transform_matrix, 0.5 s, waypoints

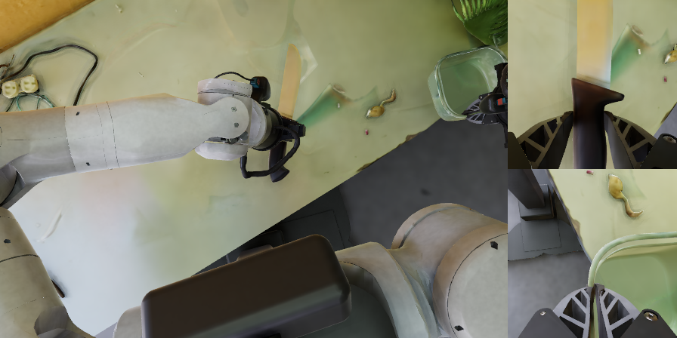R 176 -493 79, 17 23 -96, 97 -22 12, 2. L 266 -127 68, 3 -42 -91, -44 -82 36, 29. Camera 105 -20 812, 15 -5 -99, -33 -95 0
right matrix: 0.179 0.969 0.173 0.176 0.949 -0.216 0.228 -0.493 0.259 0.123 -0.958 0.079; gripper: 0.002
left matrix: 0.896 -0.443 0.028 0.266 -0.393 -0.821 -0.415 -0.127 0.207 0.361 -0.909 0.068; gripper: 0.029

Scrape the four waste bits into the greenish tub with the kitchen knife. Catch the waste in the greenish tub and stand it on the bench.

right matrix: 0.099 0.983 0.153 0.148 0.961 -0.135 0.243 -0.503 0.260 0.123 -0.958 0.079; gripper: 0.000
left matrix: 0.862 -0.506 -0.015 0.264 -0.461 -0.772 -0.437 -0.136 0.210 0.383 -0.899 0.067; gripper: 0.000
